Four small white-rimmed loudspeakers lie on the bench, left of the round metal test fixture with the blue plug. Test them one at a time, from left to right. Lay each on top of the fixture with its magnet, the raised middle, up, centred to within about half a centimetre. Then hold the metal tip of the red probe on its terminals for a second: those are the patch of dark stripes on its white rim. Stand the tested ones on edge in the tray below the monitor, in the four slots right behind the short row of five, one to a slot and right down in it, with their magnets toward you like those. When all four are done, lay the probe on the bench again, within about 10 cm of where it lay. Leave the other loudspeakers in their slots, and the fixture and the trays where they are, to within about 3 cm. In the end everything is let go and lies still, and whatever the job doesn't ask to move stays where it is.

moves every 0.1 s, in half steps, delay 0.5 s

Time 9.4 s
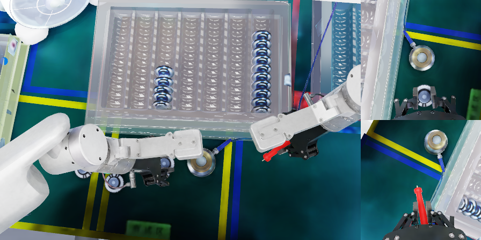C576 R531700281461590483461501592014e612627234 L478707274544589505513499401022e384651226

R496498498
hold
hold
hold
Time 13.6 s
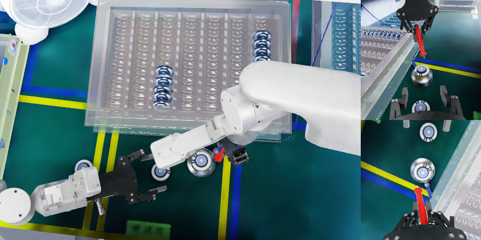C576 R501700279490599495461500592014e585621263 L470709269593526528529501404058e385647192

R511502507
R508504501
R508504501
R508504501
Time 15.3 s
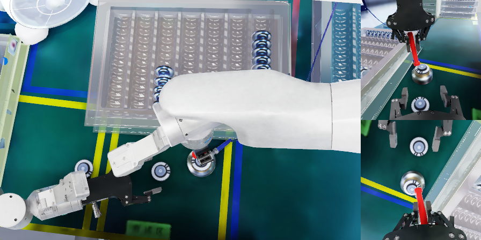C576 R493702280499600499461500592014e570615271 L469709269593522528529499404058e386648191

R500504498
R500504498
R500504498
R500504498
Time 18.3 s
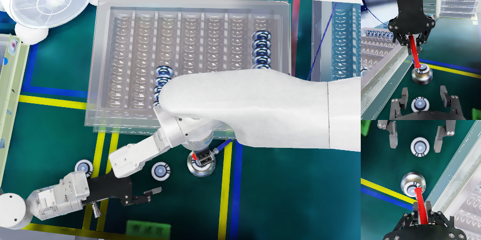C576 R494701280498600499459500591014e574613269 L471710269593523528529499404058e387650191

R601508504486506524490 L544510516
R585510503488506521490 L537508512
R558508500493504515490 L525508510
R542506500495504509490 L517504508
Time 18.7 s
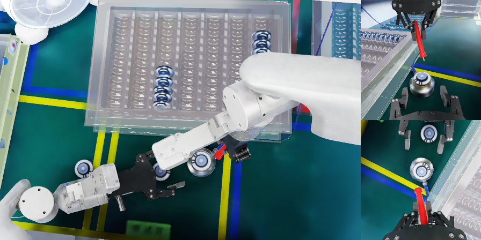C576 R511698281478597491458499591014e595612258 L484713272593523528529499404058e393657193

R518502498 L507504505
R508502501
hold
hold
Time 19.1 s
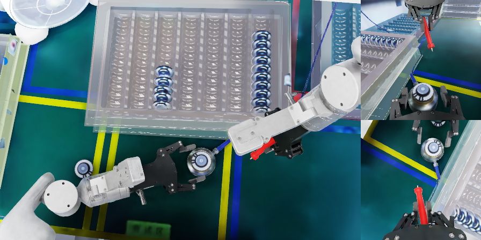C576 R526699281464592484459499591014e609612244 L491714275593522528529499404058e397661195

hold
L498500500
hold
L498500498500500500460
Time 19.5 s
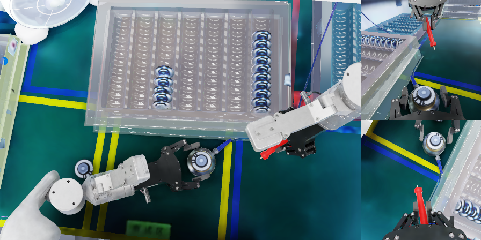C576 R530699281461590483460500592014e611612241 L492715276593522528529499404058e399663196

L498500498500500500460
L498500500500500500460
L498498500500500500461
L498498500500500500461
L500500500500500500461
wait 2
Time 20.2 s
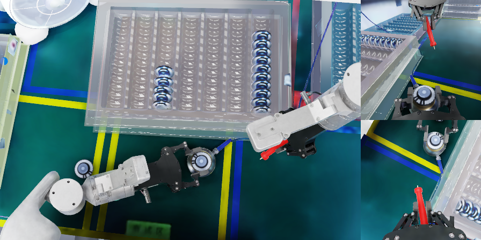C576 R530699281461590483460500592014e611612240 L492715275593522528529499404040e398662196

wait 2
L500478500505504506490
L498458500509510509490
L493432511518522520490
L492420519525534532490
L488426537534540537490
L485444548536544541490
L484460556536544541490
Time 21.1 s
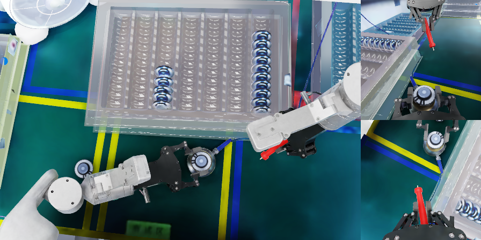C576 R530699281461590483460500592014e611612240 L492711275593525526526503404040e395660199

L484470562536544541490
L482482564536544541490
L483486568536544541490
L487490566534544541490
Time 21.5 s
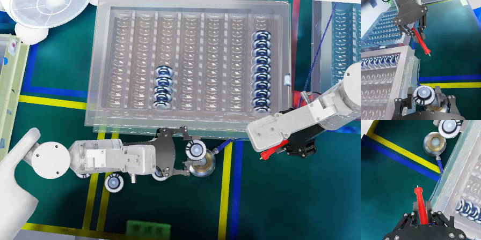C576 R530699281461590483460500592014e611612240 L489698281588546507494525403040e389656212

L487492566534544539490e521458608
L487496566534544539490e516442603
L477500567536544543490
L482500564536544541490
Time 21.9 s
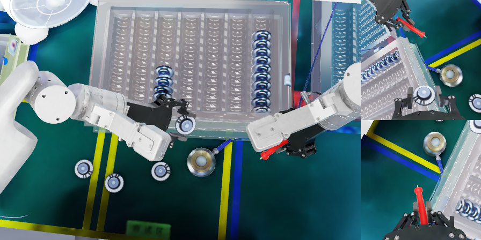C576 R530699281461590483460500592014e611612240 L484695293569572495453539421040e390653235

L480504564534544543490e524420582
L480506562532544543490e531426571
L482504562532542541490
L487504552528536533490
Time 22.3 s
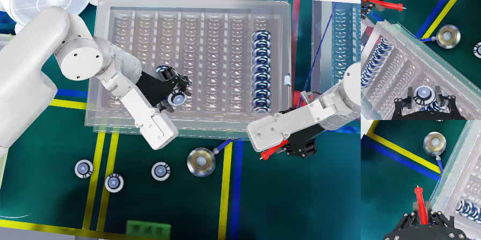C576 R530699281461590483460500592014e611612240 L481695305547588495424538448040e394646254

L490506541523530528490
L491506529516520520490e516466522
L496504517509514513490e510462519
L495500513505508508490
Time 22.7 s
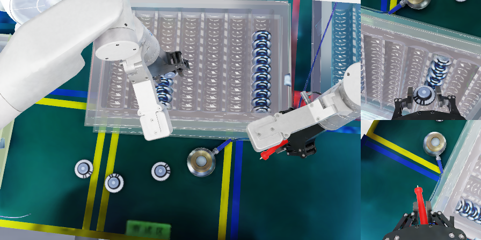C576 R530699281461590483460500592014e611612240 L477696318518598508403519484040e400633269

hold
hold
hold
hold
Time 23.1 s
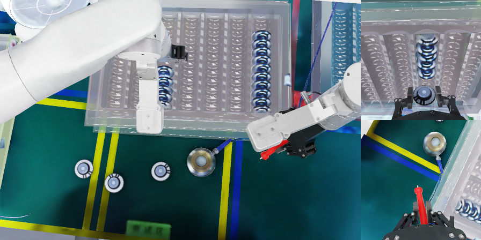C576 R530699281461590483460500592014e611612240 L475698325503598521400502504040e405627274

L498514498500498500490
L494528499500496500490
L494536497
L496534498e503480508
L499522494e501468510
L493504495
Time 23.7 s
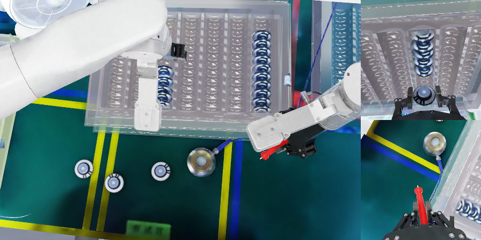C576 R530699281461590483460500592014e611612240 L475698326501597523400500506040e405625275

L499500488
L497500486
L495506490e498476504
L495514494e503472508
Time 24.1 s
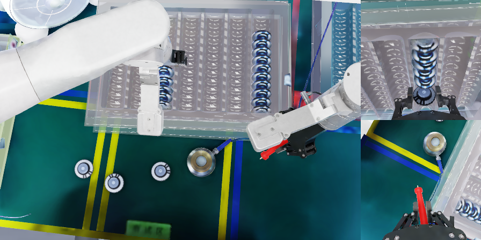C576 R530699281461590483460500592014e611612240 L474705326501598522400500505040e405624276

L496510502
L500510500
L500506500
Le502492502
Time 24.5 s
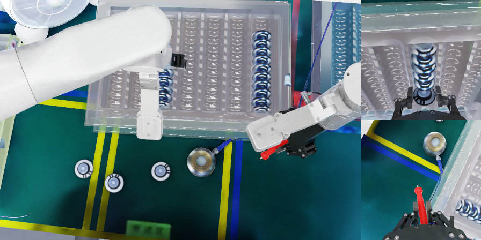C576 R530699281461590483460500592014e611612240 L474705323502598522400501505040e405622276

Le502490504
hold
hold
hold
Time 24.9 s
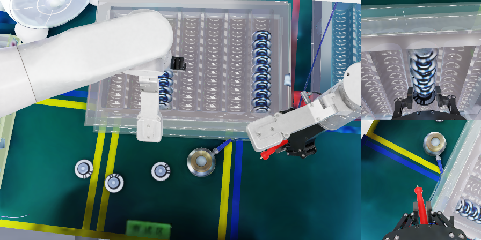C576 R530699281461590483460500592014e611612240 L474707323501598522400500505040e406619277

hold
L500500500500500500514
L500500500500500500512
L500500500500500500510
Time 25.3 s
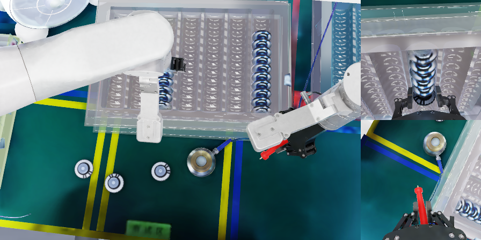C576 R530699281461590483460500592014e611612240 L474707323501598522400500505040e406618277

hold
hold
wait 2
L500482500
L500464500
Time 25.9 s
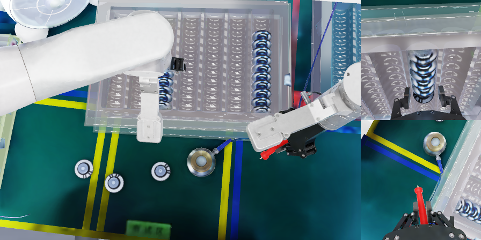C576 R530699281461590483460500592014e611612240 L474707323501598522400500505050e406618277

L489448489493480491500
L477440474486462481500e453462477
L458450462483450476495e433464457
L445464451481442474495
L436480444477440474500
L436486442477440472500
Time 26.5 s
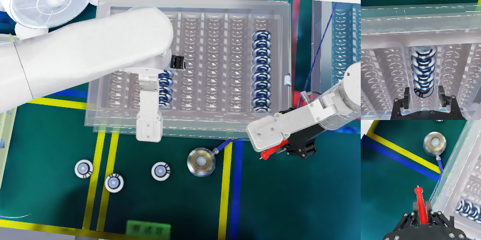C576 R530699281461590483460500592014e611612240 L474703322502598520400501502050e404616276

L431496439477440472500
L429500437477440472500
L429508433477440472500
L427514431477438472500
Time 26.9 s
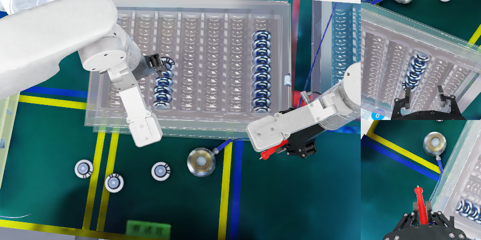C576 R530699281461590483460500592014e611612240 L464694311516598507411518457046e389611264

L422526423475438472500
L418534420475440474500
L419542420475442474500
L424546421475442474500
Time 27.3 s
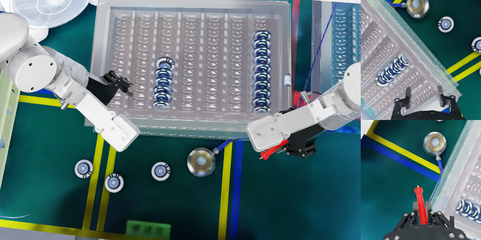C576 R530699281461590483460500592014e611612240 L451693298536593502444524420046e375610242

L437552436478450480500
L451554451480458484500
L473546469487472487500
L482540482491482493500
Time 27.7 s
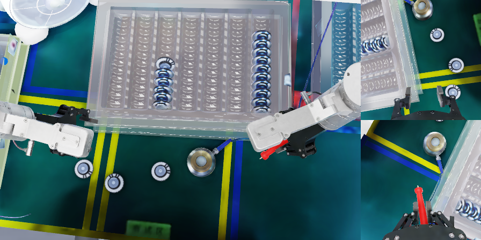C576 R530699281461590483460500592014e611612240 L436699282554584507489516402046e369606220

L495522492496492496500
L497508494
hold
hold
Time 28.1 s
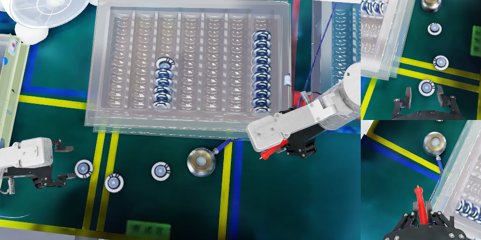C576 R530699281461590483460500592014e611612240 L427708273561578514519503402046e368602211

L510512501
L521524504
L522532502
L520534502
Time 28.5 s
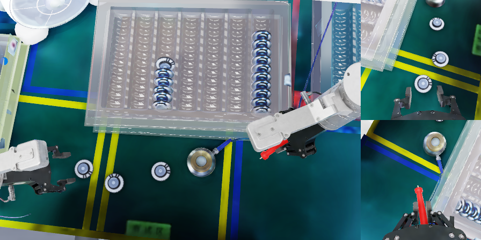C576 R530699281461590483460500592014e611612240 L426712272562577516525500403046e368603213

L516528500
L512524499
L506518499
L506514499
L502508500500500500460
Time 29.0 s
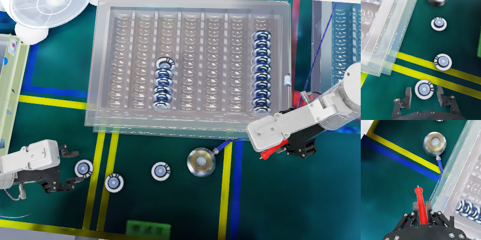C576 R530699281461590483460500592014e611612240 L429717273562577516525500403046e368605217

L502502498500500500460
L500500498500500500468
L500500498500500500479
L500500498500500500479
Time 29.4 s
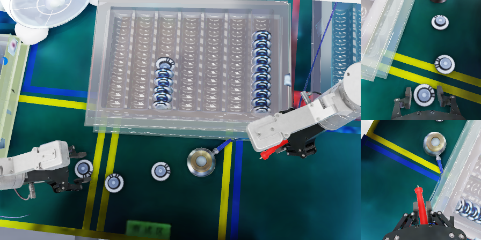C576 R530699281461590483460500592014e611612240 L431721273562577516525500403046e368607221

L500500498500500500479
hold
hold
hold
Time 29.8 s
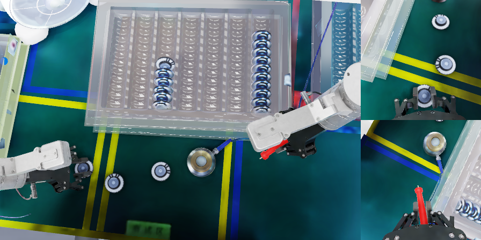C576 R530699281461590483460500592014e611612240 L431721273562577516525500403022e369607222

hold
L510482501
L520462502
L555442506
L581432508
L614440511502498498490
L632458513
L641476506500500496490
L637488504
L623498502502502498490
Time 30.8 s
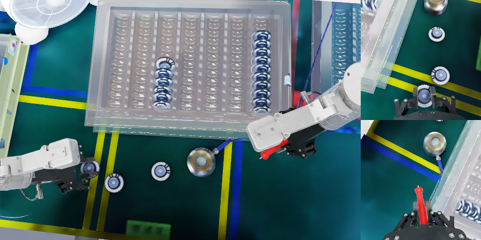C576 R530699281461590483460500592014e611612240 L441712273562577515525499403022e369606220

L613502501502502498490
L594510498e539562566
L582514500500500500490e539564552
L560522498
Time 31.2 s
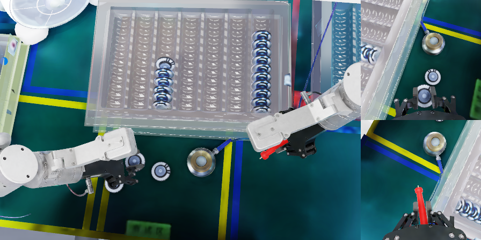C576 R530699281461590483460500592014e611612240 L464707275561577518529499404022e370611229

L548524497
L526522501
L514518501
L506510501
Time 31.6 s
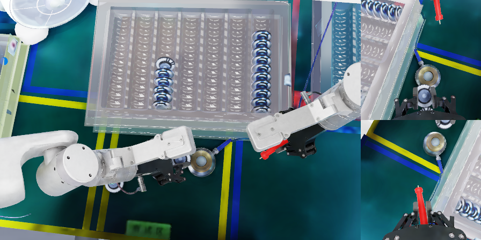C576 R530699281461590483460500592014e611612240 L487709276561577520530501405022e378622247

L502504500
hold
hold
L502500500500500500523
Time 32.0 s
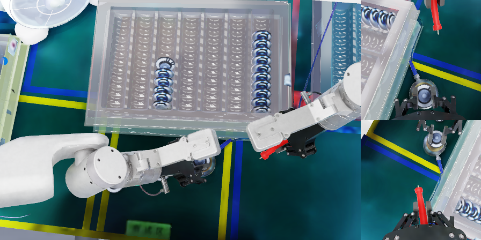C576 R530699281461590483460500592014e611612240 L493713276561577519530500405022e383628252

L502500500500500500523
L502500500500500500518
hold
hold
hold
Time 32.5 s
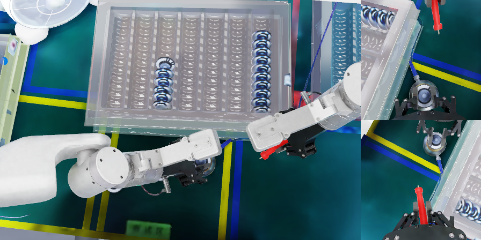C576 R530699281461590483460500592013e611612240 L493714276561577519530500405025e383629253

hold
L486490497501500494516
L473478493503500486516
L448482483507500473510
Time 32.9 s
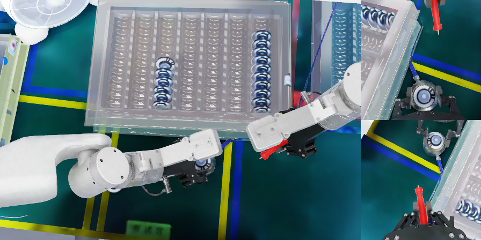C576 R530699281461590483460500592013e611612240 L494714276561577519530500405043e382628252

L434486479512500461500
R478502496503500492490 L415502474511498455500
R455502492508500483490 L415506472513498450500
R412502485513496473490 L425514473510498459500
R388504481516496462490 L439516476507498469500
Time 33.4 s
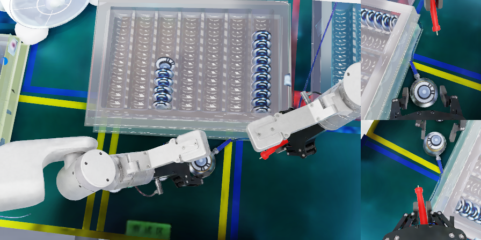C576 R530699281461590483460500592013e611612241 L490709275572566522528501404058e378625246

R381502476516492464490 L464510484506500477500
R391502479517492468490 L477510488505500485500
R420502486512494477490 L489506493501502494500
R443500490507494485490 L495504494
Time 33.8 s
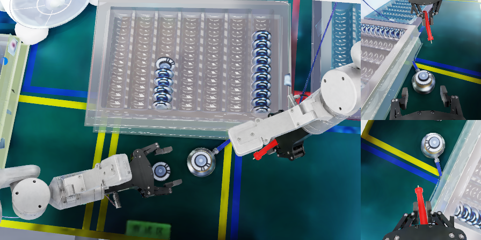C576 R523700281473596489463501593013e603612249 L475708271590535528530500405058e373622236

R474500497503498492490
R490500499
hold
hold
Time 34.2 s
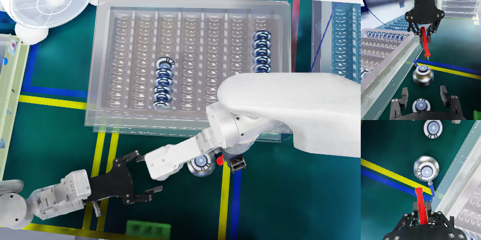C576 R502701277496600498461500592013e583612266 L469709269593523529530500404058e374626236

hold
R502504498
R504508496
R502510496
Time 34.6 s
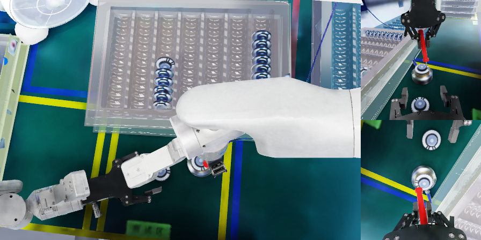C576 R499701277500600500460500592013e575612270 L469709269593523528529499404058e374626236

R502512498
R502512500
R500512500
R500506500
R500506500e498492502
R500504500e498492502
R500504500
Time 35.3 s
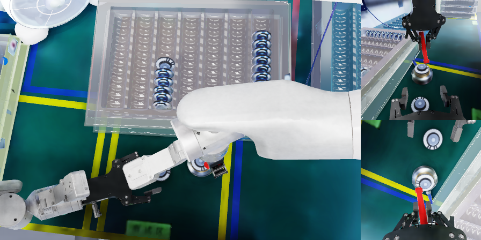C576 R499703276500600500460500592013e575613270 L469709269593523528529499404058e374626236

R500504500
R500504500
R500504498
R500504498
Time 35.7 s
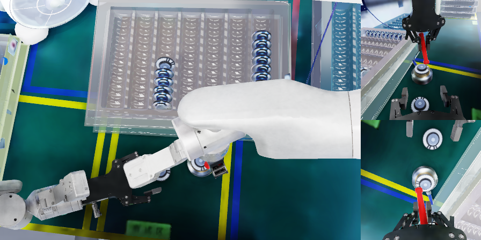C576 R499703276500600500461500592013e575613270 L469709268593523528529499404058e374626236

R500504500
R500504500
R500504498
R500504498
R500504500
R500504500
R500504498
R500504498
R500504498
R500504500
R500504500
R500504498
R500504498
R500504498
R500504498
R500496498
R500486498
R522472504497498508490 L521506506
R545462509494498519490 L541510512
R589474521489502531490 L562510518
R617490524482504540490 L571512523
R621504524482508536490 L568510521
R605512520485508530490 L558510520
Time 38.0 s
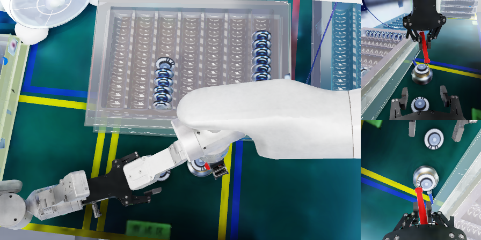C576 R501701275497600498459501591013e580611267 L470710269593523528529499404058e375627237

R573510511490506521490 L546510517
R551510507493506513490 L538508514e517528504
R524506502495502507490 L525506512e512522499
R508504501 L519506504
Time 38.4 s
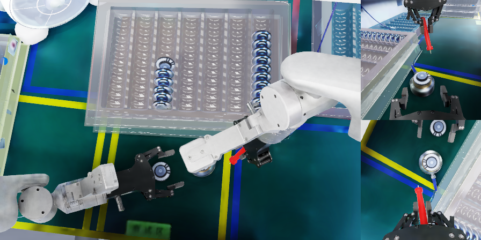C576 R516697279475596489457500590013e600609254 L482712272593523528529499404058e378632241

L510504503
L504502502
hold
hold
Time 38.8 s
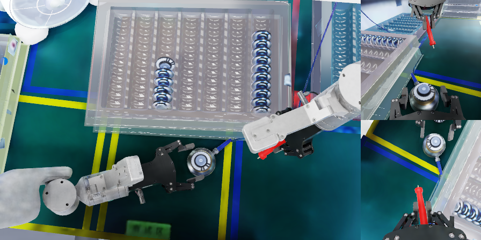C576 R530699281461591483460500592013e611611242 L491714275593523528529499404058e382638244

hold
hold
hold
L500500502502498500460
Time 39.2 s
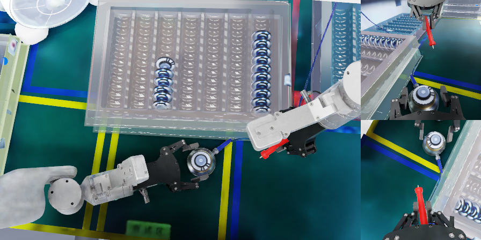C576 R530699281461590483460500592013e611611241 L492715275593523528529499404058e383639244

L500500500502500500460
L502500498500500500460
L500500500500500500461
L500500502500500500461
L500500500500500500461
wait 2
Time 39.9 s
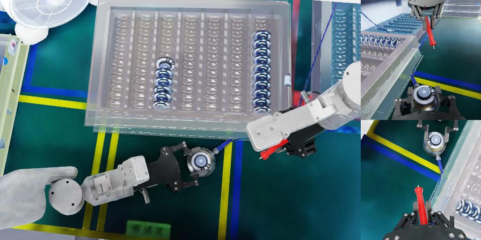C576 R530699281461590483460500592013e611611241 L492715275593523529529500404040e383639244

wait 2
L500478500504504504490
L500456500507510509490
L493432515516522520490
L491416527525532530490
L485422548532536535490
L484438556536540539490
L483456566536542541490
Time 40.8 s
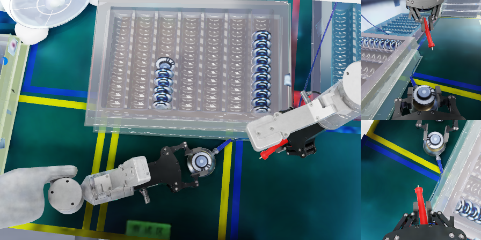C576 R530699281461590483460500592013e611611241 L492712275593524527527502404040e382636244

L483468570536542539490
L483480572536542539490e523496546
L483486572534542541490e532498553
L487488572534542539490
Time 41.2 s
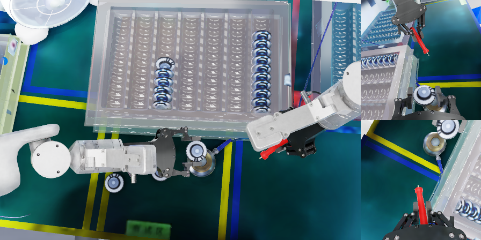C576 R530699281461590483460500592013e611611241 L490699280590544509499522402040e377624244

L487492572534544539490
L485496570534544541490
L483498570534542541490
L483502566532542541490
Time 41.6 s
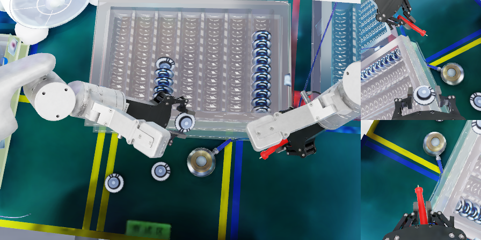C576 R530699281461590483460500592013e611611241 L484695294569572495454539420040e381619253

L483506566532542541490
L484508564530542539490
L484508562530542539490
L485508552526534534490
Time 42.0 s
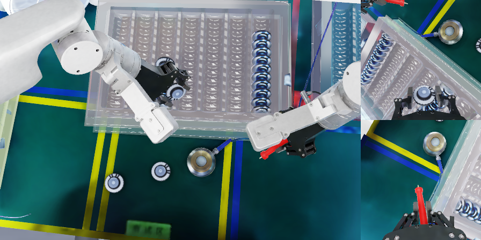C576 R530699281461590483460500592013e611611241 L480695309542591498420536452039e391616266

L488508541521528528490
L489506529514520521490
L494504519509514513490
L495502511505506508490e513482507
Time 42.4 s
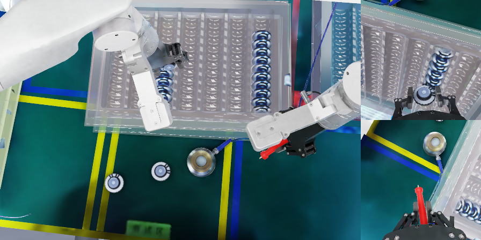C576 R530699281461590483460500592013e611611241 L476696323515598512402516487039e401612275

Le509484505
L498498502
hold
hold
